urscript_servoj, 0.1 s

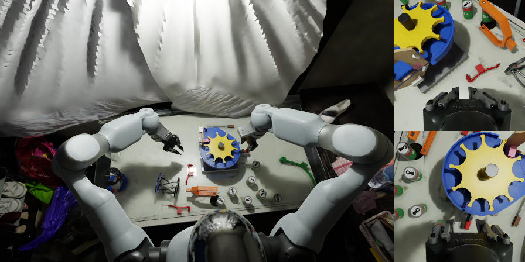R joints -113 -60 55 101 51 -11 -47, 455 -217 176, 3 8 -100, 96 29 6, 43. L joints 134 58 -65 -84 -47 -20 49, 471 93 125, -16 -45 -88, -77 61 -17, 19. Camera 14 46 1230, 46 -3 -89, -8 -100 0
servoj([-1.9699, -1.0529, 0.9622, 1.7686, 0.8945, -0.1902, -0.8190]) # right
rq_move(146) # right
servoj([2.3436, 1.0093, -1.1427, -1.4737, -0.8120, -0.3549, 0.8502]) # left
rq_move(207) # left

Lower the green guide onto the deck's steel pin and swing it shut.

servoj([-1.9449, -1.0003, 0.8999, 1.8028, 0.8075, -0.1338, -0.7994]) # right
rq_move(145) # right
servoj([2.3128, 1.0076, -1.1271, -1.5212, -0.7197, -0.3876, 0.8304]) # left
rq_move(205) # left
